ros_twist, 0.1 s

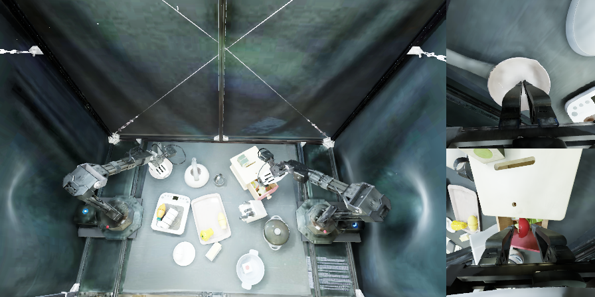R 162 -209 91, 0 35 -94, 50 -81 -30, 37. L 240 305 16, 8 -8 -99, -74 -67 0, 0. Camera -219 -10 1237, 44 0 -90, 2 -100 1

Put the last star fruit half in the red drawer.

right_twist: {linear: {x: -0.017, y: -0.013, z: 0.059}, angular: {x: -0.02, y: -0.03, z: 0.04}}
right_gripper: {position: 0.038}
left_twist: {linear: {x: -0.007, y: 0.003, z: 0.064}, angular: {x: 0.00, y: 0.00, z: 0.00}}
left_gripper: {position: 0.000}
